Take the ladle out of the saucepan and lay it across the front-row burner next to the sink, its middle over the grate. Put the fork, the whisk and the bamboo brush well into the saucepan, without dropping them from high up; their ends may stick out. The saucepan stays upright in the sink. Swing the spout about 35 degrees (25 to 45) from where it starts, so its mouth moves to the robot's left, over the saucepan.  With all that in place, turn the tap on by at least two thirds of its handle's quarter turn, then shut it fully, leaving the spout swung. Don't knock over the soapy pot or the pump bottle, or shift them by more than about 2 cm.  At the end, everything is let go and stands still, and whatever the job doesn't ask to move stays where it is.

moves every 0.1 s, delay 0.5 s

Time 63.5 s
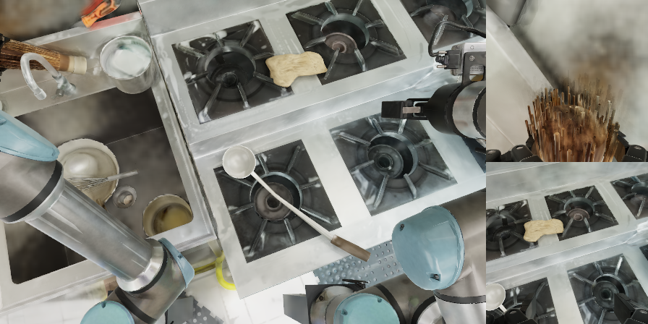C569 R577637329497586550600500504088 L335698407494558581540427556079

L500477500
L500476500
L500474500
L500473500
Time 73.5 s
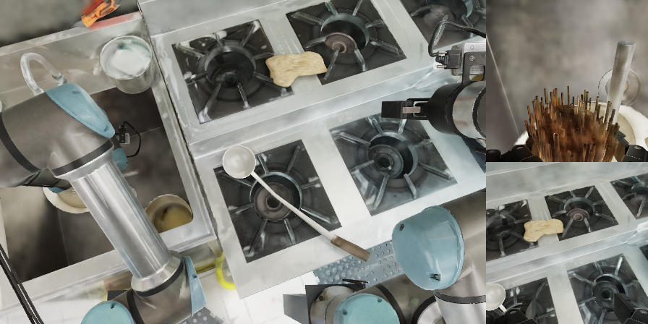C569 R577637329497586550600500504088 L377795362478598497514500401079

L500506499
L500512499
L500517500
L500517500
L499515500
L499513500
L499509500500500500514
L500506500500500500509
L500504500500500500509
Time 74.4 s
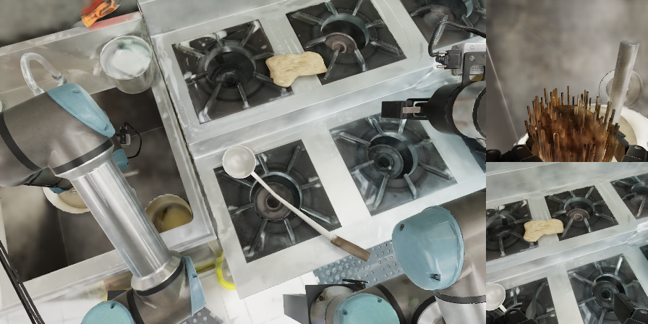C569 R577637329497586550600500504088 L377798362478598496514500401079

L501503500500500500509
L501502500500500500508
hold
hold
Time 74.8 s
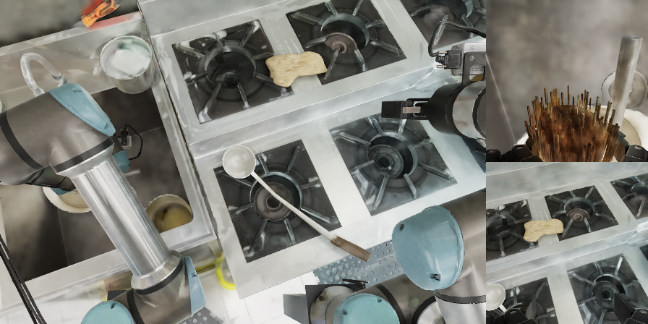C569 R577637329497586550600500504088 L377801362478597497514500401079

hold
hold
hold
hold
